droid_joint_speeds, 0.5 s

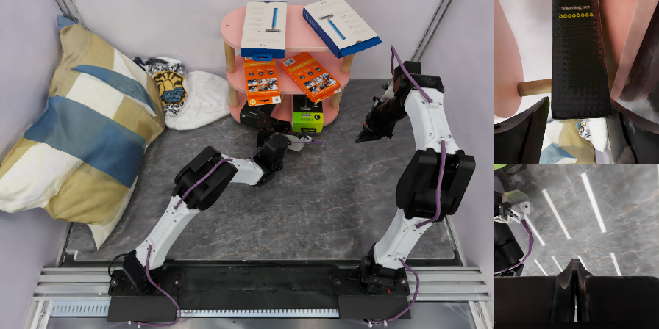R joints -10 105 98 -70 -19 18, 366 -299 174, 27 29 -92, -37 -85 -38, 0. L joints -46 145 90 44 -45 84, 510 -24 74, 99 -2 -14, -14 3 -99, 60. Camera -175 -3 944, 51 3 -86, 0 -100 -3

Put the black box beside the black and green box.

[0.00, 0.00, 0.00, 0.00, 0.00, 0.00, 1.00, 0.00, 0.05, 0.00, 0.05, 0.00, 0.01, 0.09]
